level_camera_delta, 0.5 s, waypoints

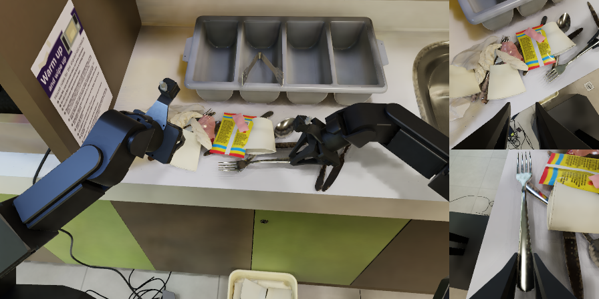R 133 717 460, -71 71 -4, -3 2 100, 17. L -123 588 431, 33 79 51, 84 -1 -54, 29. Camera 1650, -3 83 56, 100 4 0

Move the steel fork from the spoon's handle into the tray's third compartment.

R527359511502540507483 L500500500500500500501
